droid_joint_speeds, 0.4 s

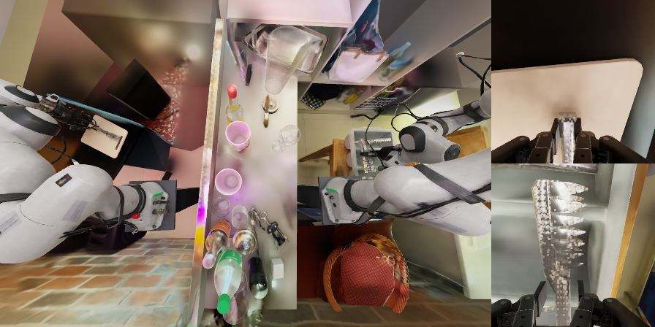R joints -29 33 -14 -146 116 163 21, 215 -745 97, 20 0 -98, -4 100 -1, 40. L joints 49 86 3 -40 -9 103 -10, 431 962 28, -18 -35 -92, 89 -45 0, 20. Camera 58 22 905, 13 -3 -99, -2 -100 3

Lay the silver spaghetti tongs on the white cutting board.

[0.00, 0.00, 0.00, 0.00, 0.00, 0.00, 0.00, 0.56, 0.00, 0.00, 0.00, 0.00, 0.00, 0.00, 0.00, 1.00]
